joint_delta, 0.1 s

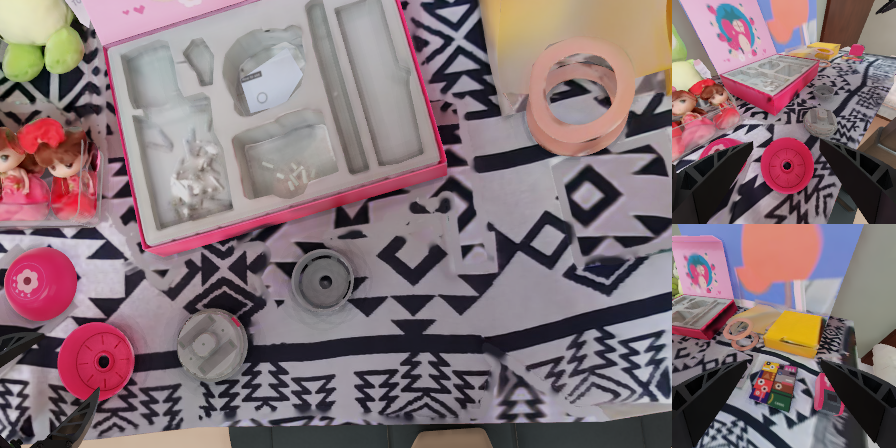R joints 5 50 -31 -121 50 9 34, 262 -403 208, 75 33 -57, 39 -92 -2, 89. L joints 149 -60 -129 -97 -23 -17 -65, 173 362 86, 59 -61 -53, -72 -70 0, 89. Camera 147 -18 904, 17 12 -98, -8 -99 -13

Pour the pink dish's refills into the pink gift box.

L510499490494494502495501
